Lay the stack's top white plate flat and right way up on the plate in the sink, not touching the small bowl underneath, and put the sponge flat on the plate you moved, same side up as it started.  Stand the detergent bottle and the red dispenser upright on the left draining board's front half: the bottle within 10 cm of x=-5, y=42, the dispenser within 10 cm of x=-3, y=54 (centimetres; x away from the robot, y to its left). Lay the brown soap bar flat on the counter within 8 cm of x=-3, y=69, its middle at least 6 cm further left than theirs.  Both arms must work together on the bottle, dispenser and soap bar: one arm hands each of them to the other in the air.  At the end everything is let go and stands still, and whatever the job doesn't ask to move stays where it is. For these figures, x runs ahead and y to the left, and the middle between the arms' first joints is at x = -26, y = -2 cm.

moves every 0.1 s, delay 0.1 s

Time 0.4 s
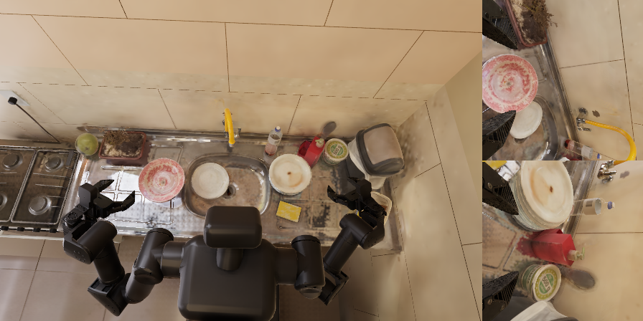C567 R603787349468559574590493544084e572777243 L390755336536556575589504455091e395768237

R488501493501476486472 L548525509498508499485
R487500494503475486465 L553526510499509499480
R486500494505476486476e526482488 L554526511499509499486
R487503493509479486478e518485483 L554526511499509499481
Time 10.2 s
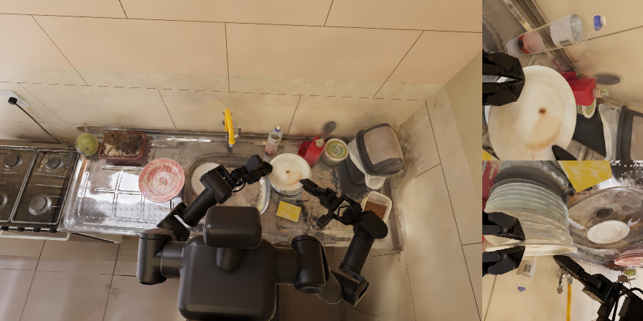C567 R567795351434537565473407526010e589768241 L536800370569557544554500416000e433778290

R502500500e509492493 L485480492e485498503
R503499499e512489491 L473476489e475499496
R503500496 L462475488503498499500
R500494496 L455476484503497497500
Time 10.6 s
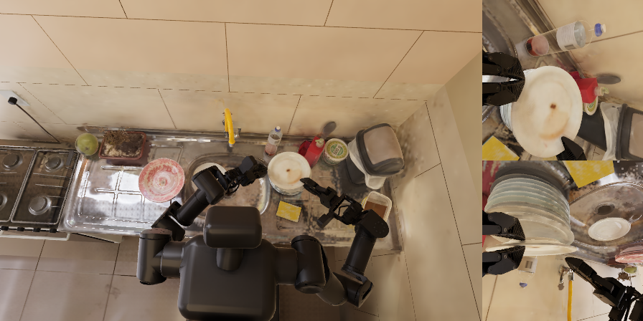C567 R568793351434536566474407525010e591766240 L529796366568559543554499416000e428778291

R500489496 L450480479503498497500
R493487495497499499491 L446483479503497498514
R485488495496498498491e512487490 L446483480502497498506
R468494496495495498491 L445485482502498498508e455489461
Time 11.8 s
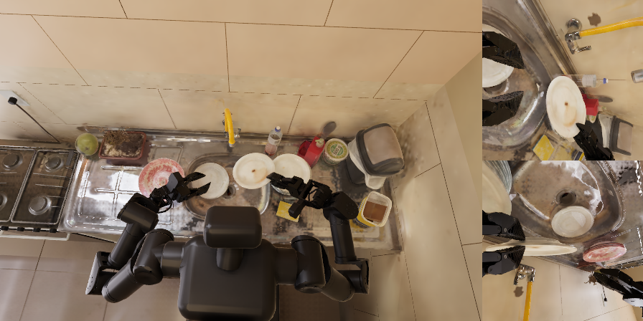C567 R526787352424546545467412535009e593766246 L460783348569552550559499419042e384760241

R447524503500497500491 L438495490501497500519
R447526502500497500491 L437495490502497500527
R447525503500497500491 L437495490502496500519
R448525503500497501491 L444495491501497500523
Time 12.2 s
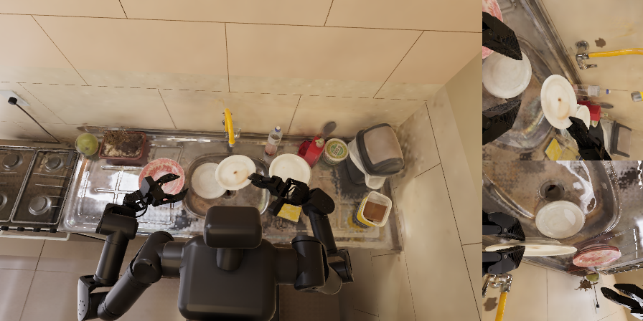C567 R505797354422547541465413534009e583773252 L436782344569551552561499421070e385753226

R448525503500497501491 L450494493502498501516
R454527502501498501491 L465494496502498501514
R458527501502499502491 L477496497501498500508
R468532498504501503491 L491495499
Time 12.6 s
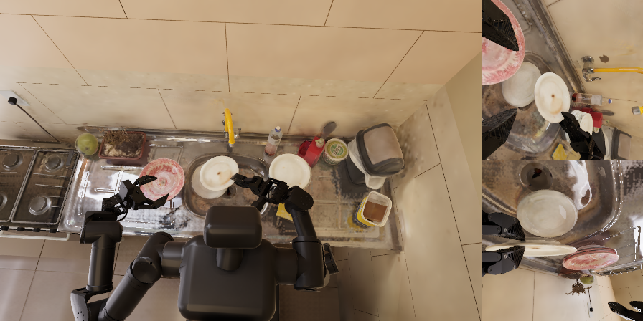C567 R486806357420545539465411531009e572778257 L418781341567551554563499423091e386750222

R474533496506502504491e495502494 L497496501
R482534493505503504491e501500493 L501496501
R488534491504502502491 L501496501
R493526493503502501491 L501496501
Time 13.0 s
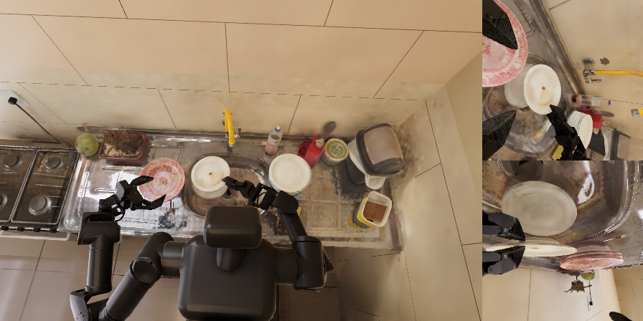C567 R476817358419536546472407523009e568779257 L416781341567550555564498423094e386750221

R495517494 L501496501
R498510496e505499499 L501497501
R500507497e506498500 L501497501
R501505497 L501498500
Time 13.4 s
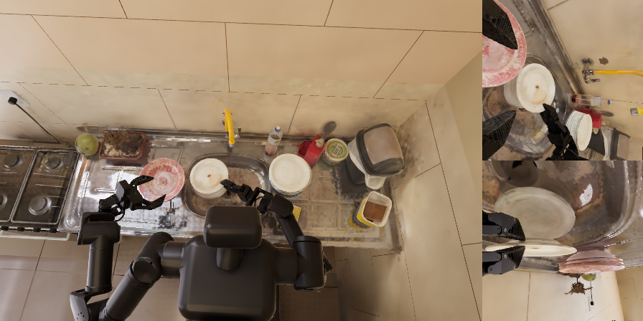C567 R474822357419534548473406522009e567780256 L417780341567550555564499423094e386750221

R501503498
R501503498
R501503498
R500503498
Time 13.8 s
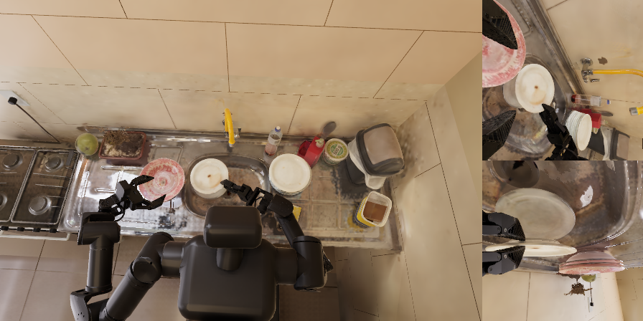C567 R474822357419535548473406522009e567779256 L417780341567550555564499423094e386750221

R500502498
R500501499
hold
hold
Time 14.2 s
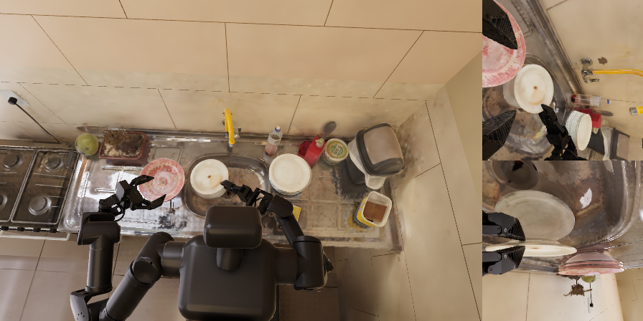C567 R474823356419535548473406522009e568779256 L417780341567550555564499423094e386750221

hold
R501502500
R501506500
R502514500501500500491
R502519500
R502519501501500499491e506498509
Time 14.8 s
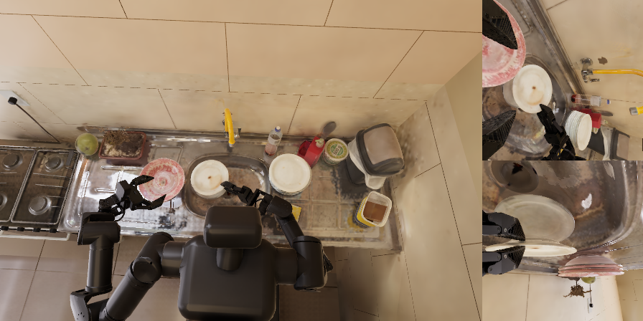C567 R474826356419534548473406521009e568779256 L417780341567550555564499423094e386750221

R501517501e506498510
R501513500501499499514
R501510501
R501506502500500500515
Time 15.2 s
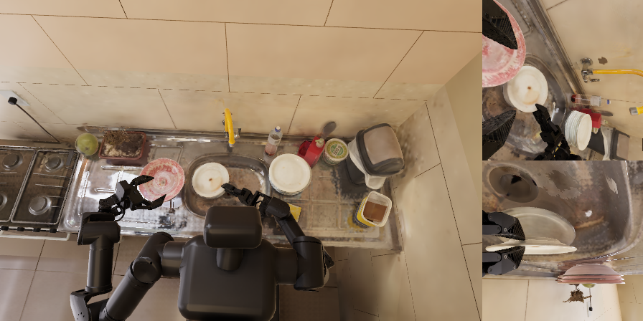C567 R474832355419534548472406520014e569779258 L417780341567550555564499423094e386750221

R501505502500500499508
R499504501499500496512
R499504501497500494510
R498503500496499491508e503499506
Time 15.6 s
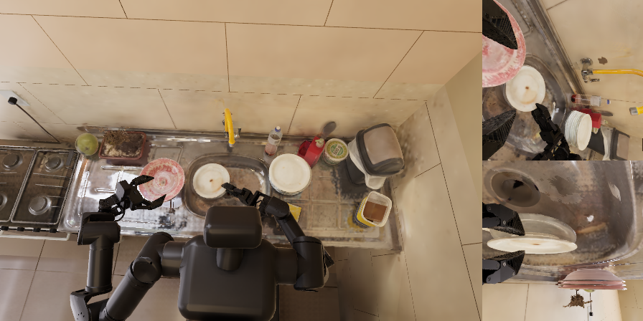C567 R475834356420537548469407521029e569779259 L417780341567550555564499423094e386750221

R499504500495499487500e503499508
R504502498496499489500
R508500496498499494500
R516502493499500496500
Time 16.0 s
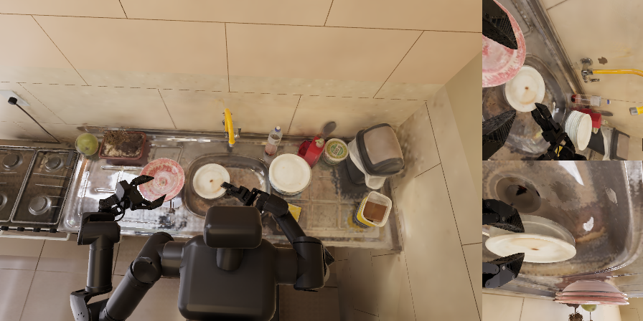C567 R474835355426550544457413526034e570779261 L417780341567550555564499423094e386750221

R520502490
R520503489
R519503490
R515504492
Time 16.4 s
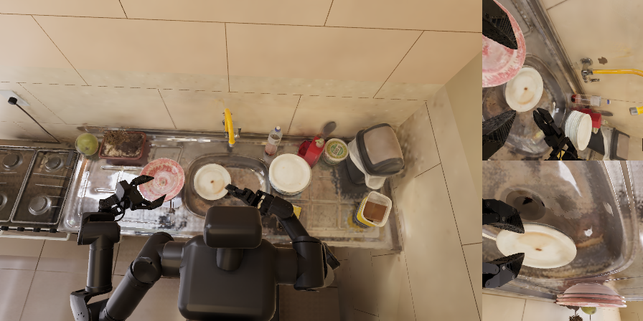C567 R481834352427552544455415526034e575777257 L417780341567550555564499423094e386750221

R511504494
R506504496
R503503498
R502503499
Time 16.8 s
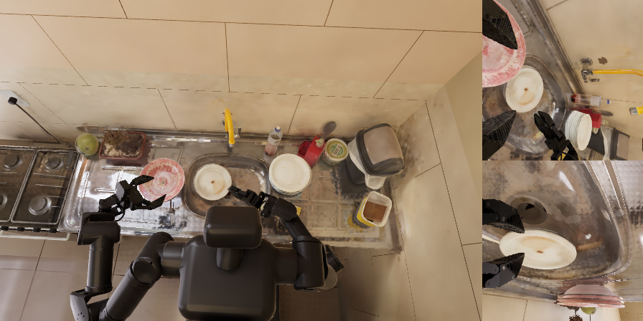C567 R484834350427552544455415527034e577776255 L417780341567550555564499423094e386750221

R503503499
R503503499
R502504499
R502503499
R501503499
hold
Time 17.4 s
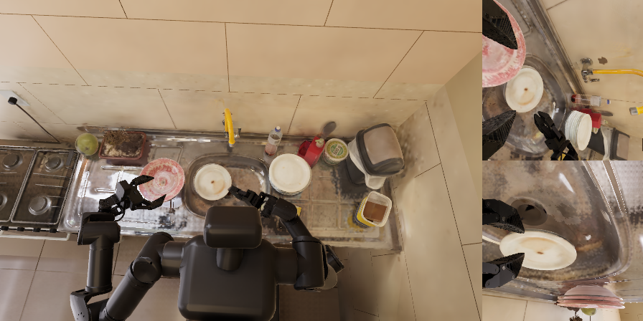C567 R484835350427553544455415527034e577776255 L417780341567550555564499423094e386750221

hold
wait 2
R505498498499501501500
R511496496497503502500
R525491492494506504500
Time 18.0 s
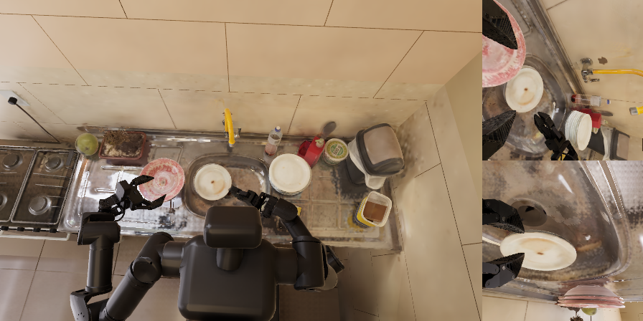C567 R485834349427553544456415529034e578775253 L417780341567550555564499423094e386750221

R535487488493509505500
R546485484491512506500
R550483480489513507500
R554483479488514507500
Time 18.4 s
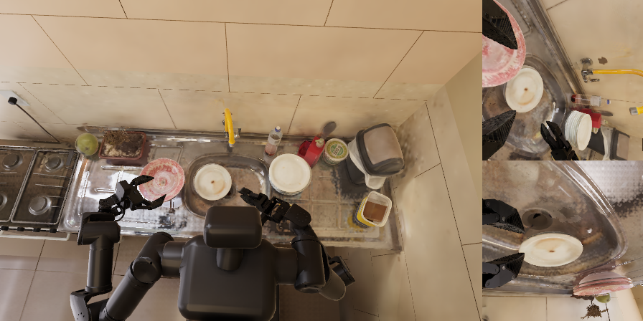C567 R499828344428551548469415543034e585770243 L417780341567550555564499423094e386750221

R554483479488514507500
R554484478488513507500
R553484478488513507500
R554484478488513506500
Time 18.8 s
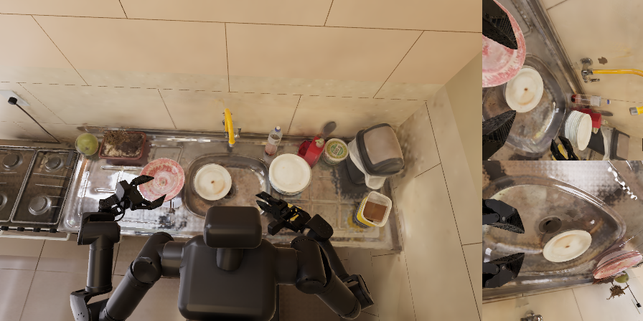C567 R520819336432550554490421561034e594759227 L417780341567550555564499423094e386750221

R553484478488512506500
R554485479489510502507
R554486480491507499507
R555486481492504495516
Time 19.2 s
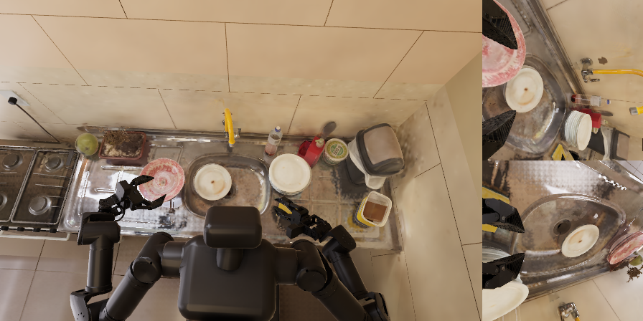C567 R541812328437553557507431572037e599745216 L417780341567550555564499423094e386750221

R556488482492501492513
R555486484493500490520
R556487485494500490515
R556486485494500491521
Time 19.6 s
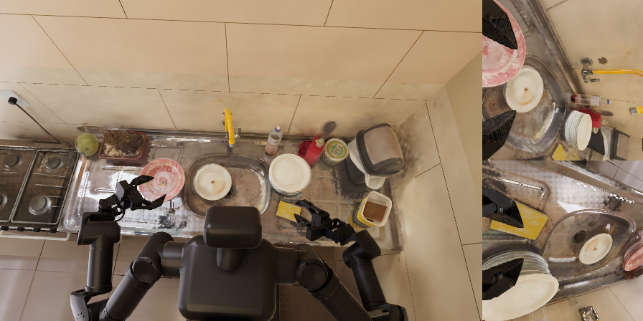C567 R563806320444565551501439579055e602732210 L417780341567550555564499423094e386750221

R558487486494500490515
R557487488493501490519
R557487489492502490513
R558491494491506489513
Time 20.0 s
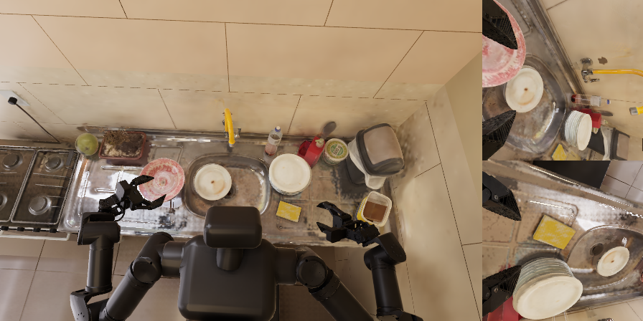C567 R585801313453577543494449586077e603725209 L417780341567550555564499423094e386750221

R558495499490509489508
R557498504488513488505
R558501507486516488500
R555500509486516488500
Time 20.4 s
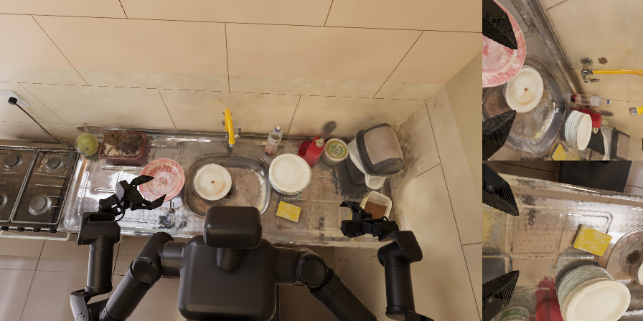C567 R610800311473590533502466594087e606720211 L417780341567550555564499423094e386750221

R556501510486516488500
R556500511487516487500
R556500511487516487500
R554500512486516487500
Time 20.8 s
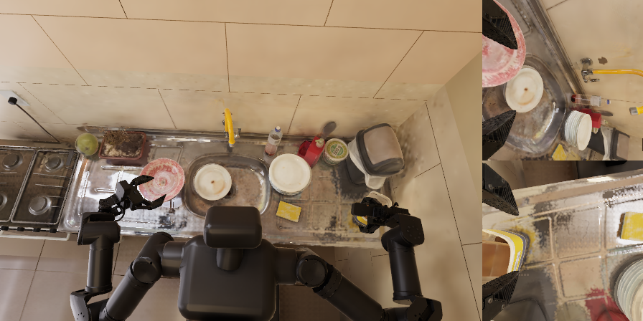C567 R634801312495599516522485596087e613718221 L417780341567550555564499423094e386750221

R553502512486516487500
R543501513489515489500
R535501511491514490500
R522501509494510493500
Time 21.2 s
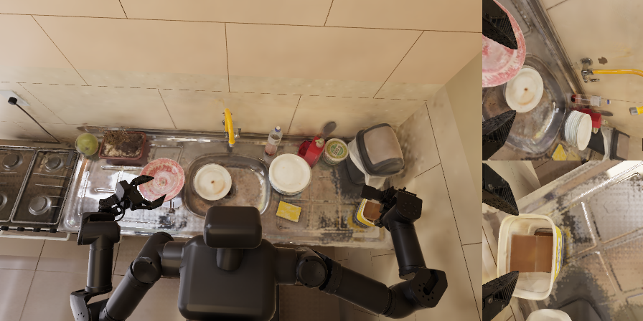C567 R655802314513599496544498590087e620715237 L417780341567550555564499423094e386750221

R512500507496506495500
R504500503498503498500
R500500503
hold
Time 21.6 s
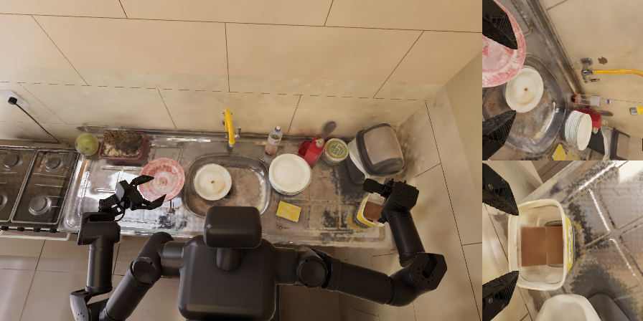C567 R659803316518598489551500586087e622713246 L417780341567550555564499423094e386750221

hold
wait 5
R502502500500500498500
R503505499499499497500
R505512499496498493500
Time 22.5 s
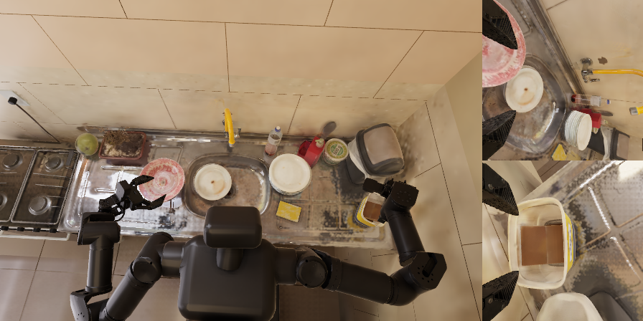C567 R660803316519598489551500586087e622713247 L417780341567550555564499423094e386750221

R508517498494498490500
R506520498494497490500
R506520498494497490500
R504518497495498492500
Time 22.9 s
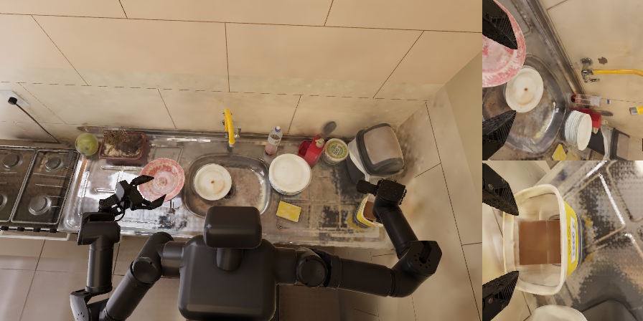C567 R663809316532593483550499587087e623712253 L417780341567550555564499423094e386750221

R502516498496499495500
R502513497497500497500
R501510498
R501507498
